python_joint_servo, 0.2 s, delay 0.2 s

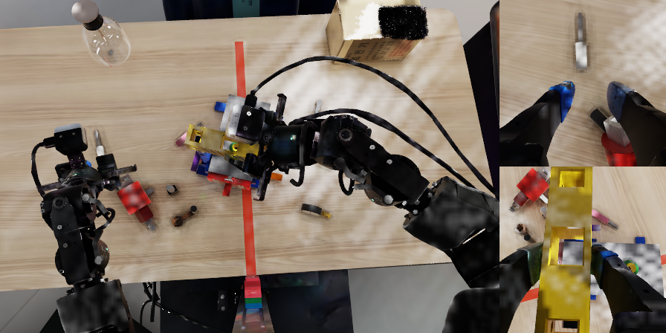R joints 48 37 -67 90 53 27 -35, 314 19 192, 21 73 -65, 96 -28 -1, 34. L joints -5 -12 -15 83 -6 -5 55, 327 288 75, 54 17 -83, 20 -98 -7, 30. Camera 154 1 750, 22 -2 -98, -5 -100 1
right.servo_j([0.844, 0.640, -1.163, 1.571, 0.927, 0.463, -0.604])
right.gripper.move(0.034)
left.servo_j([-0.088, -0.204, -0.270, 1.452, -0.103, -0.084, 0.958])
left.gripper.move(0.030)

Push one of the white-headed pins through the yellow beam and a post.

right.servo_j([0.844, 0.642, -1.166, 1.575, 0.926, 0.454, -0.601])
right.gripper.move(0.000)
left.servo_j([-0.181, -0.220, -0.291, 1.303, -0.123, -0.077, 0.960])
left.gripper.move(0.029)
